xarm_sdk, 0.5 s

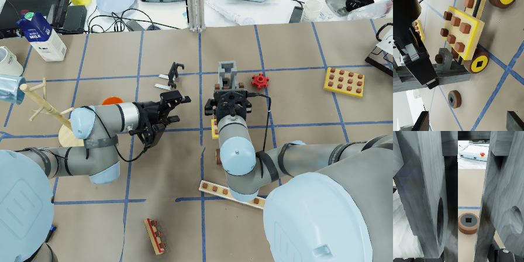R 614 -85 111, 86 1 -50, 2 -100 1, 48. L 572 47 113, 39 -75 -53, -26 46 -85, 87. Camera 177 -20 802, 42 4 -91, -2 -100 -5
right.set_servo_cartesian([614.1, -84.5, 111.0, 179.4, -59.8, 1.5])
right.set_gripper_position(464)
left.set_servo_cartesian([572.2, 47.2, 112.6, -122.0, -0.9, -151.7])
left.set_gripper_position(845)

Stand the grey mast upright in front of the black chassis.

right.set_servo_cartesian([607.0, -84.8, 113.4, 179.4, -60.2, 1.1])
right.set_gripper_position(71)
left.set_servo_cartesian([572.2, 47.3, 112.4, -122.0, -1.0, -151.7])
left.set_gripper_position(850)
